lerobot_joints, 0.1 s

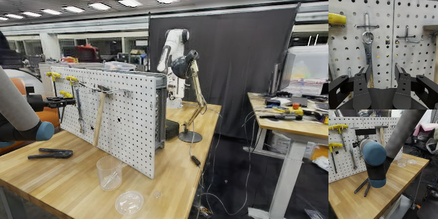R joints -148 -40 103 -236 -142 5, 600 298 266, 93 -35 -7, -35 -94 0, 44. Camera 157 -445 468, 84 45 -30, 48 -88 2
{"j1.pos": -148.3, "j2.pos": -40.2, "j3.pos": 102.7, "j4.pos": -236.3, "j5.pos": -142.3, "j6.pos": 4.6, "grip.pos": 52}

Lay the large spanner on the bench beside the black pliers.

{"j1.pos": -144.4, "j2.pos": -36.8, "j3.pos": 97.9, "j4.pos": -235.8, "j5.pos": -146.6, "j6.pos": 4.5, "grip.pos": 52}
